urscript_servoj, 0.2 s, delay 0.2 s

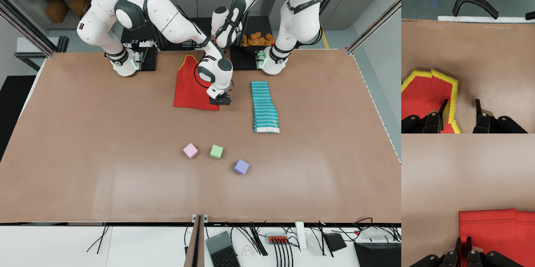R joints 72 51 -9 -83 9 134 63, 286 132 16, 0 0 -100, -4 -100 0, 10. L joints -74 17 -22 -151 30 165 54, -83 125 15, 0 1 -100, -2 100 1, 40. Camera 824 29 937, -33 -2 -94, 0 100 -2
servoj([1.2624, 0.8854, -0.1522, -1.4464, 0.1655, 2.3306, 1.1074]) # right
rq_move(225) # right
servoj([-1.2892, 0.3007, -0.3858, -2.6423, 0.5258, 2.8851, 0.9450]) # left
rq_move(142) # left

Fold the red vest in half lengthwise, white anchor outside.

rq_move(255) # right
servoj([-1.2760, 0.2915, -0.3997, -2.6316, 0.5125, 2.8786, 0.9570]) # left
rq_move(140) # left
